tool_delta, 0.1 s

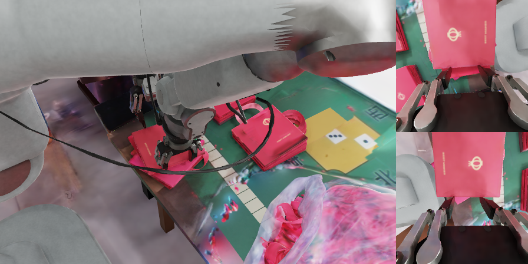R -47 699 550, -6 97 22, 91 -3 41, 62. L -110 702 691, 11 98 -17, -91 3 -41, 61. Camera 778, 0 73 68, 100 0 0

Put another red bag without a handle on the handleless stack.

R510500483500502500499 L507499483500501501499
